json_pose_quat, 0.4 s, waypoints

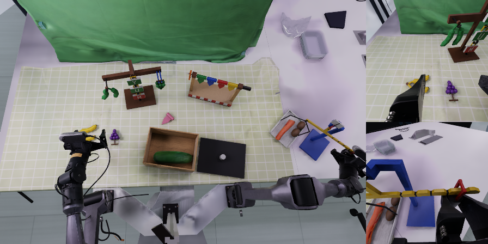R 147 -751 172, 60 -59 -54, -70 -72 1, 24. L 253 312 193, 82 0 -57, 0 -100 0, 97. Camera 22 1 1045, 30 -7 -95, -4 -100 6
{"right": {"position": [0.147, -0.751, 0.172], "rotation": [0.183, 0.814, -0.328, 0.444], "gripper": 0.024}, "left": {"position": [0.253, 0.312, 0.193], "rotation": [0.002, -0.885, -0.001, -0.466], "gripper": 0.097}}

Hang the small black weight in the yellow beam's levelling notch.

{"right": {"position": [0.156, -0.741, 0.167], "rotation": [0.183, 0.813, -0.330, 0.443], "gripper": 0.013}, "left": {"position": [0.253, 0.312, 0.192], "rotation": [0.001, -0.885, -0.002, -0.465], "gripper": 0.099}}
